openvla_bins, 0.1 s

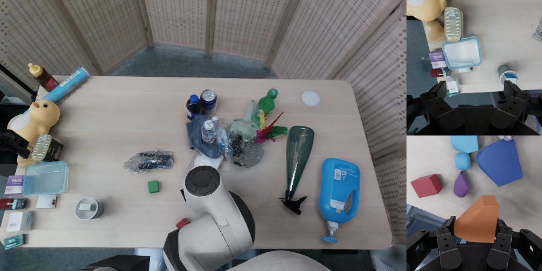R 28 268 730, 9 56 83, 89 -42 19, 54. L -479 43 588, -3 52 86, 100 6 -1, 85. Camera 854, 2 -36 -93

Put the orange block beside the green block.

126 127 128 128 128 128 42 128 128 128 128 128 128 255
